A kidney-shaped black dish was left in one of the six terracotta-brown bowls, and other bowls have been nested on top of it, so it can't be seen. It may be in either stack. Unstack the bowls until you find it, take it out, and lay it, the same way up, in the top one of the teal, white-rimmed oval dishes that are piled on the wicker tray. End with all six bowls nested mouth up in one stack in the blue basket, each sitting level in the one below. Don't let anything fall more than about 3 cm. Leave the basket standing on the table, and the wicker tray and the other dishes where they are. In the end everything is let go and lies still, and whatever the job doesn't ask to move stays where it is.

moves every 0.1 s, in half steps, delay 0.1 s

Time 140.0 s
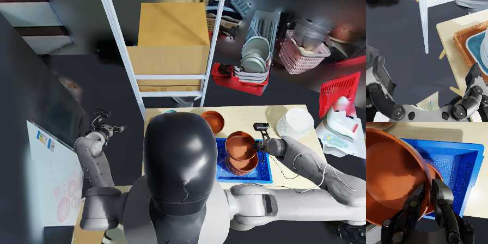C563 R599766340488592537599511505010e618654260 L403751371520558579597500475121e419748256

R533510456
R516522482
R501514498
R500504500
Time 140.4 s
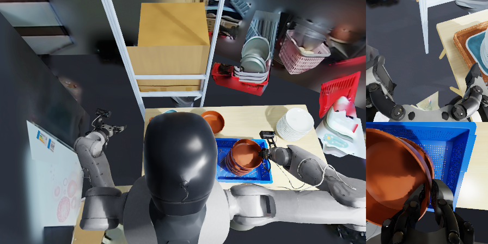C563 R605768331489593536599510505010e615649257 L403751371520558579597500475121e419748256

R499498502
hold
R499516502
R499534504
R497542501
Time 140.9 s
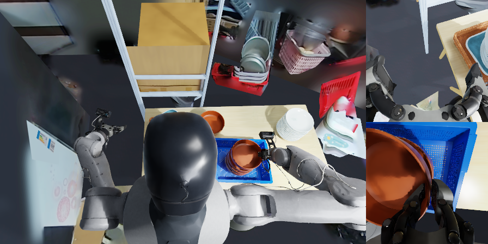C563 R605771331490592537599509505010e616650258 L403751371520558579597500475121e419748256

R497538501
R497522501
R497508501
R501500503
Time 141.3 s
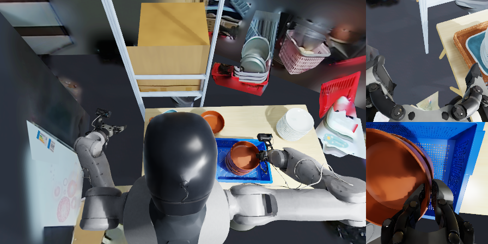C563 R605777331489593536599510505010e619655260 L403751371520558579597500475121e419748256

hold
hold
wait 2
R499484502502500501527
R499470502502500501527
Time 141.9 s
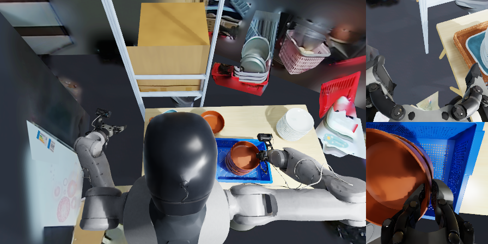C563 R605776332489593536599510505013e618655259 L403751371520558579597500475121e419748256

R500438500500500500520
R500414500
R481414538
R461428567
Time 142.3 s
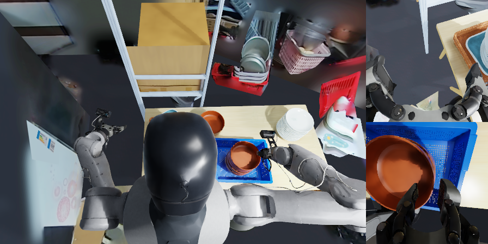C563 R604764332489593536599510504036e615649257 L403751371520558579597500475121e419748256

R439474589
R429516599
R424538597
R417536593502496507500
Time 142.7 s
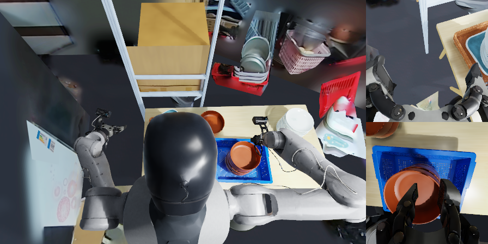C563 R595760350492593536600507505036e619661262 L403751371520558579597500475121e419748256

R447524558502502507500
R455526553503508511500e477718507
R462520546500504506500
R425518574503502511500
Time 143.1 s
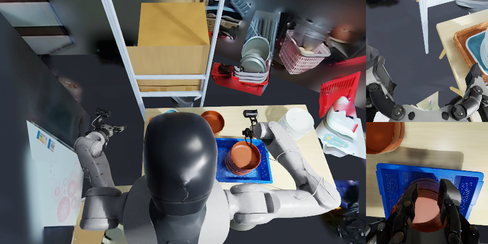C563 R585767363491593535600508504036e619701270 L403751371520558579597500475121e419748256

R431522595503500505500
R417528605502498507500
R419526604503498505500
R421528598
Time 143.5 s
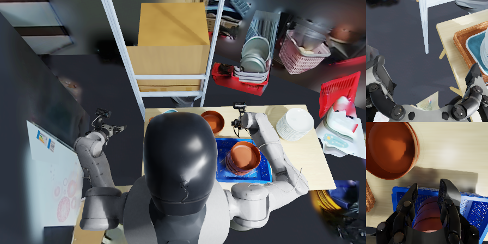C563 R575772380490593536600509504036e609718283 L403751371520558579597500475121e419748256

R441538571
R457548547e460512544
R480544521e480504521
R492532506
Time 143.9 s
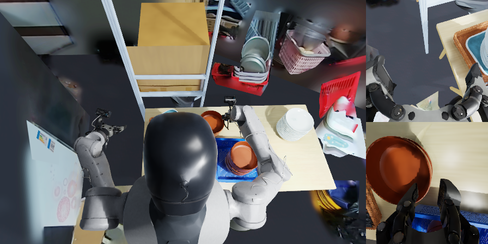C563 R565781393489592537599510505036e598723295 L403751371520558579597500475121e419748256

R497516501
R496508499
R499504497
hold
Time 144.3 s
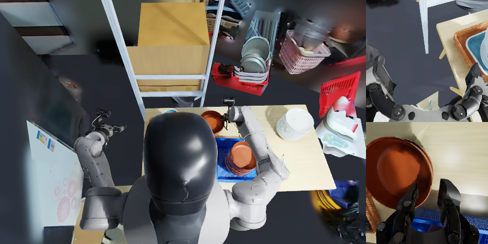C563 R564784393489592537599510505036e597724296 L403751371520558579597500475121e419748256

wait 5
R500514500
R500528500
R498548499
R496560499
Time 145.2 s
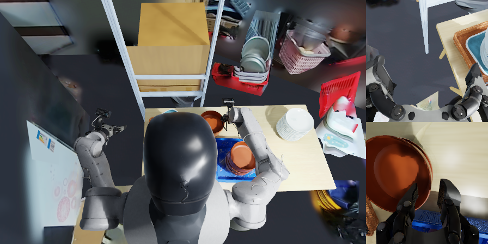C563 R564787394489592537599510505036e596725295 L403751371520558579597500475121e419748256

R497552497
R497536497
R498516499
R498506499
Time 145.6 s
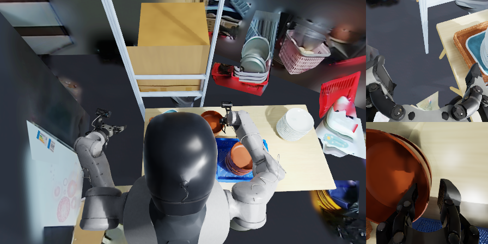C563 R564796394489592537599510505036e594727295 L403751371520558579597500475121e419748256

hold
hold
hold
R499500502500500500464
R499500502500500500464
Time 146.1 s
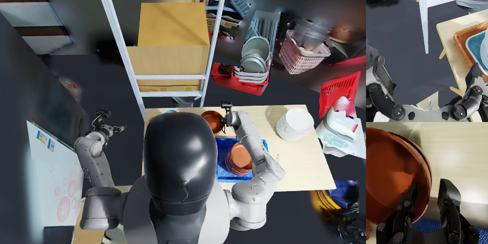C563 R564797393489592537599510505022e593727295 L403751371520558579597500475121e419748256

R499500502500500500478
R500498500500500500490
R500498500500500500490
R500498500500500500490
R500482500
R500466500
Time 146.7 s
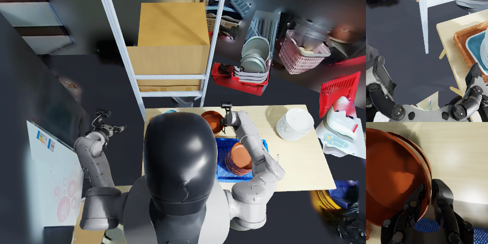C563 R564796393489593536599510505011e594727295 L403751371520558579597500475121e419748256

R503426505
R503394505
R512372496
R522368478
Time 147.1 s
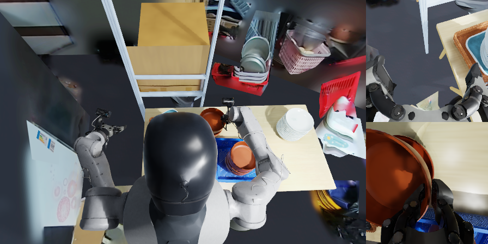C563 R564782392489593535599510505011e598723295 L403751371520558579597500475121e419748256

R547388448
R562410426
R577444401
R582464392e586396387
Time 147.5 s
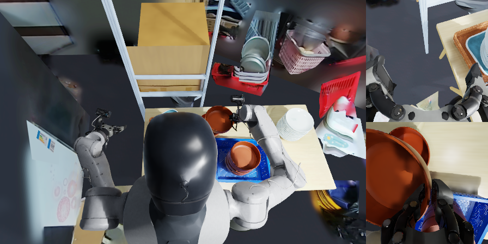C563 R572761380487592537599512505011e610711285 L403751371520558579597500475121e419748256

R586474387e579340383
R588478394499500491490
R562486428497500489490
R569486418496502488490
